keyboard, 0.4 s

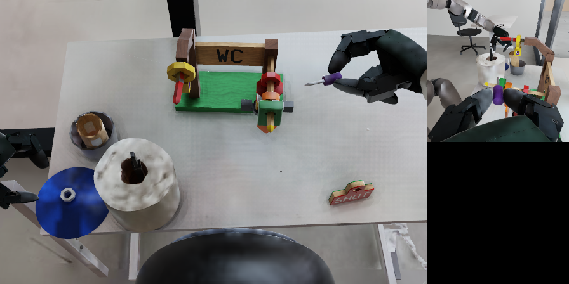R 153 564 386, -94 25 -22, -23 1 97, 12, tips -13 77 129, -13 98 127, -50 44 61. L -295 682 290, 66 74 -10, 16 -1 99, 42, tips 29 60 122, 32 110 128, 53 42 46. Camera 766, -3 89 46, 100 3 0

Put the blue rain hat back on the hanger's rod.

R> x12 L> d6 f15 s1 k1 q3 l2 x2
